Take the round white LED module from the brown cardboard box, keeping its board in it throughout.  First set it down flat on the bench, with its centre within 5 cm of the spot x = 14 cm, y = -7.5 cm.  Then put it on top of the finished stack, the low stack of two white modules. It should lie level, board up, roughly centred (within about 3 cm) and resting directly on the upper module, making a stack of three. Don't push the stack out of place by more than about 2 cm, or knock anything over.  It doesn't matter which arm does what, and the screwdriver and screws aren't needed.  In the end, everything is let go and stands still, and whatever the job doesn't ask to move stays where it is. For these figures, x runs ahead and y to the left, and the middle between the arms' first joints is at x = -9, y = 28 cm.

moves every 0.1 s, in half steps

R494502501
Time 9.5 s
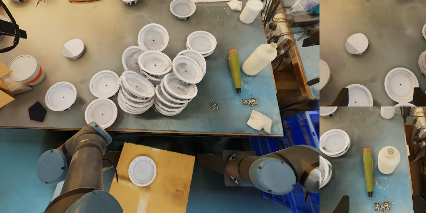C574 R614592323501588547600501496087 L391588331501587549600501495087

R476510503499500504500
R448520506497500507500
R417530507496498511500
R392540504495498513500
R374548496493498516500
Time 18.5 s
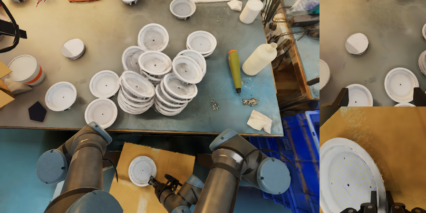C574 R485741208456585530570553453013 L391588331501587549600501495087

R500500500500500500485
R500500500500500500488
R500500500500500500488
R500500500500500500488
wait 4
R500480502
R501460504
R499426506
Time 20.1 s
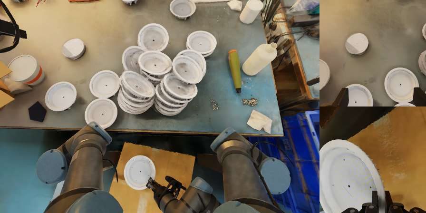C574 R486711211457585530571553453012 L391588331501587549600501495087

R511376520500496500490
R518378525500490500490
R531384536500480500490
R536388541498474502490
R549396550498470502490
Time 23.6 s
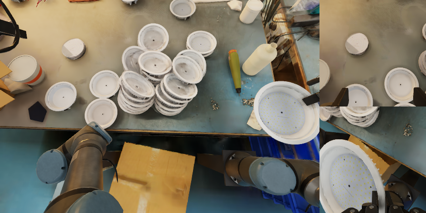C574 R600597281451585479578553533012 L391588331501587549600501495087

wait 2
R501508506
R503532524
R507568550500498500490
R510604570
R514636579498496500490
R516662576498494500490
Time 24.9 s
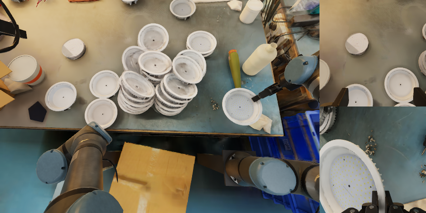C574 R605661303452584475576554538012 L391588331501587549600501495087

R507648476498496500490
R505622468498496500490
R503590470
R503554479
R502524489
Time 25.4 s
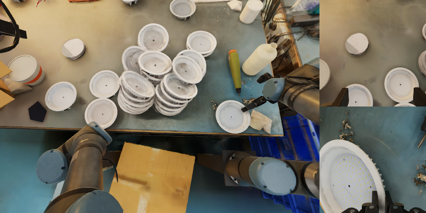C574 R605683297453584473574554539012 L391588331501587549600501495087

R501506496
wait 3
R502502498
R502504500
R502506500
R500506500
R500506500
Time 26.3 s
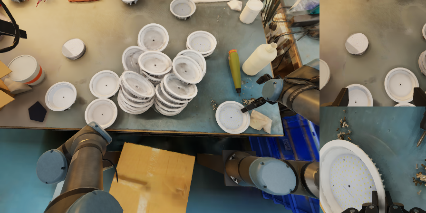C574 R606685297453584473574554539012 L391588331501587549600501495087

R500504500
R500504500
hold
R500504500
R500504500
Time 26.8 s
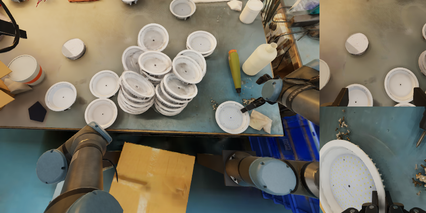C574 R606685297453584473574554539012 L391588331501587549600501495087

R500504500
R500504500
R500504500
R500504500
R500504500
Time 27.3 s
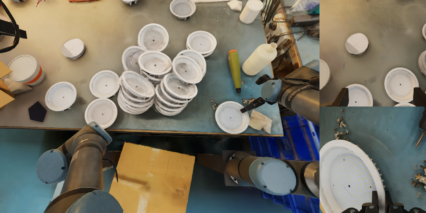C574 R606686297453584473574554539012 L391588331501587549600501495087

R500504500
R500504498
R500500500
hold
R500498500
hold
R500498500500500500519
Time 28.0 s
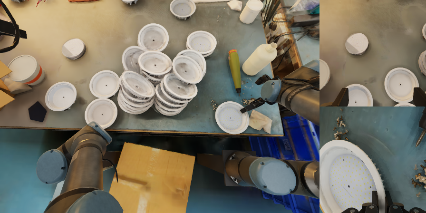C574 R606686297453584473574554539011 L391588331501587549600501495087

R500498502500500500519
R500498502500500500519
R500498502500500500511
hold
hold
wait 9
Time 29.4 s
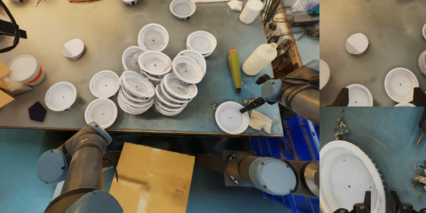C574 R606686297453584473574554539030 L391588331501587549600501495087

R500500500500500500470
R500500500500500500470
R500500500500500500470
R500500500500500500486
R500500500500500500488
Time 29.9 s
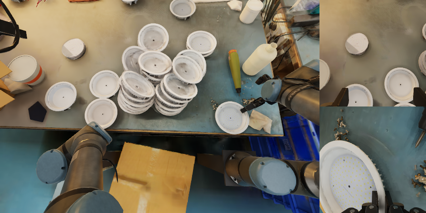C574 R606686297453584473574554539012 L391588331501587549600501495087

R500500500500500500488
R500500500500500500488
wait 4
R500482500
R500462500
R500432508
R499416513
R497400533
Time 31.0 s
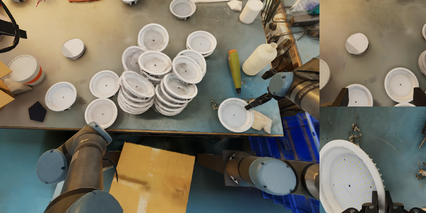C574 R606673299453584473574554539012 L391588331501587549600501495087

R494396546
R490402572
R488412583502500500490
R487426595
R488432599
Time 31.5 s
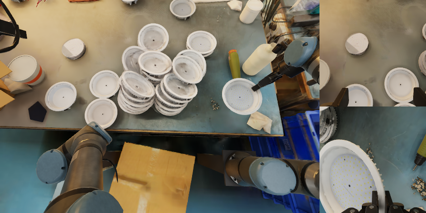C574 R604652317453584474575554539012 L391588331501587549600501495087

R489436603
R489436603
R487438604
R486438602502500500490
R486438602
